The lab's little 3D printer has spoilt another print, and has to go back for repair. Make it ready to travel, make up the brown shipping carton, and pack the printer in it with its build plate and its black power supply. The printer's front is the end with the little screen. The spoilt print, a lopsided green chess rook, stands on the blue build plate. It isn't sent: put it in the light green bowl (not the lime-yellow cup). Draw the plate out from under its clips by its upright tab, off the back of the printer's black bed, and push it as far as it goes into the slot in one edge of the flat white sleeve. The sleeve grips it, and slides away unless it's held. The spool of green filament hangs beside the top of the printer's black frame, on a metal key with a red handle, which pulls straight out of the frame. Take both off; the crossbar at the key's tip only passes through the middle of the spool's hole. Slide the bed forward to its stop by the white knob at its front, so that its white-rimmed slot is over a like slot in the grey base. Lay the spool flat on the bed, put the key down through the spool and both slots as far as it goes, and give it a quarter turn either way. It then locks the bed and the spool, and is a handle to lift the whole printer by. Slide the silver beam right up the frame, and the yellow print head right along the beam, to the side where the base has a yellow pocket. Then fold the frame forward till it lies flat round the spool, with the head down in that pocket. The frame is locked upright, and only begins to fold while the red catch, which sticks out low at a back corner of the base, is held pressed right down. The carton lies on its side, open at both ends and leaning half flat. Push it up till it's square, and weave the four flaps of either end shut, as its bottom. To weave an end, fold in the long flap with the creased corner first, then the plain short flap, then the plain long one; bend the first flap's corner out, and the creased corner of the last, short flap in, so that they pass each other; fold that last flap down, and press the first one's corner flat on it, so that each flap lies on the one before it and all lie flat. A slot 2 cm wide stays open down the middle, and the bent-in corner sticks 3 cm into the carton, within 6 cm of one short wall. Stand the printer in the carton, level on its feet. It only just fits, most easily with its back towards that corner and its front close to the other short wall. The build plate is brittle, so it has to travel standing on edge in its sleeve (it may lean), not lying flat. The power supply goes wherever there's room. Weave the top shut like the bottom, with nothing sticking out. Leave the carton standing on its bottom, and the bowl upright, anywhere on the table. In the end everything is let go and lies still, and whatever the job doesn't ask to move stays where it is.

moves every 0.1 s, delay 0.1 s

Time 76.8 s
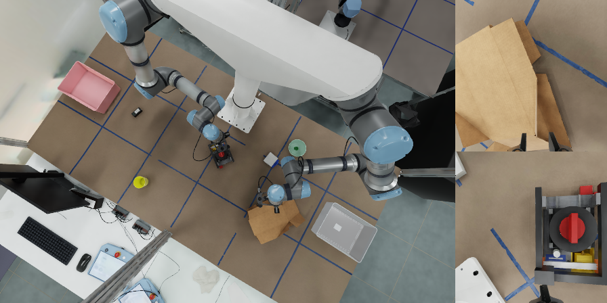C583 R490810309516598507410518461000 L572800209523593472498529596032

L502512497499500500500
L503523494497500500500
L506533491
L507538489
L507535489
L507530491
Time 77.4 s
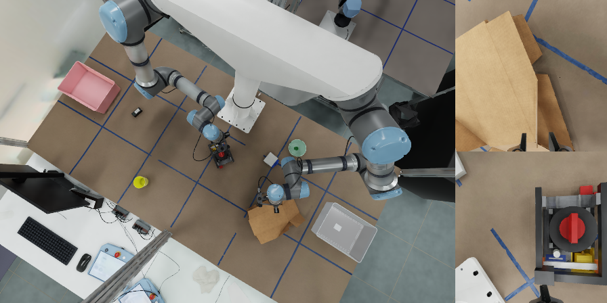C583 R490810309516598507410518461000 L573806208523593470498531595032

L505520493
L503512496
L502506498500500500468
L501503499500500500468
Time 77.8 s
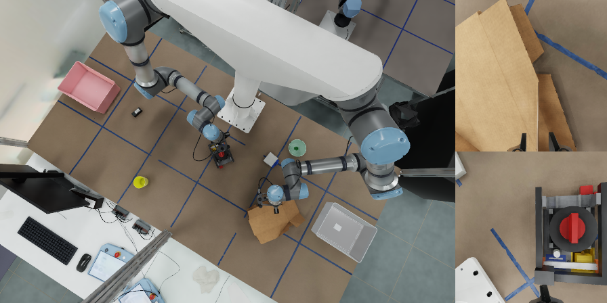C583 R490810309516598507410518461000 L574811206523593470498532595032

L500502499500500500468
hold
L500501499500500500483
hold
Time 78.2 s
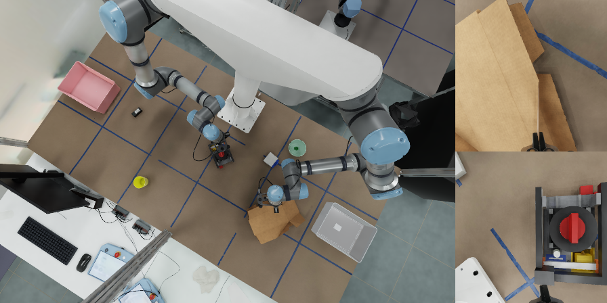C583 R490810309516598507410517461000 L575812206523593470498532595004

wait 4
L492499507500506500497
L483498514500513500497
L469497526500525500497
L457496535500534500497
L447497540500542500497
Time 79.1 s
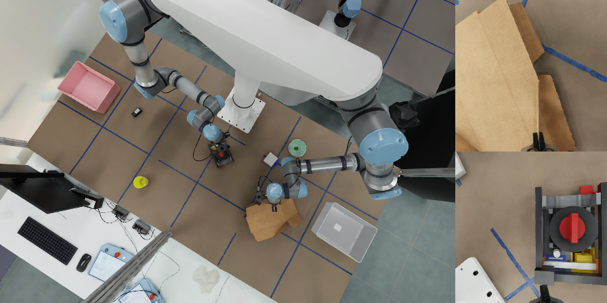C583 R490810309516598507410517461000 L571812208520593468507532595004

L442498543500546500497
L437498542500548500497
L435499540500549500497
L433500537500549500497
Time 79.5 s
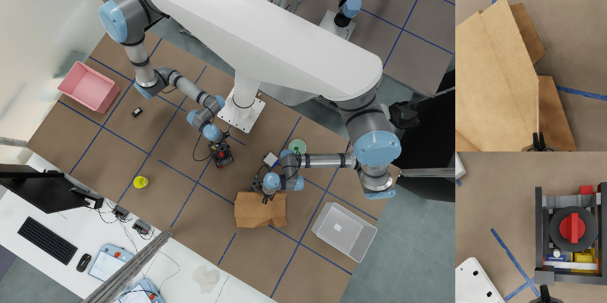C583 R490810309516598507410517461000 L557812218507593463541531586004

L432501534500549500497
L439502528500544500497
L446503523499538500497
L459503517499529500497
